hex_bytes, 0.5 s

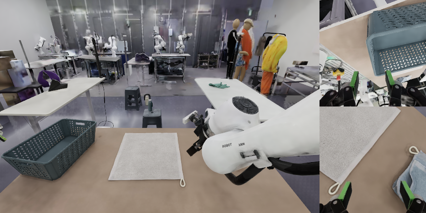R 164 457 529, -18 85 49, 78 -17 60, 85. L -655 388 471, 57 82 -3, 28 -16 95, 49. Camera 582, 0 43 90, 100 0 0

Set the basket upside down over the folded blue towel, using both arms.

8008008008008008000008707D87E57EB7AE70B6CD
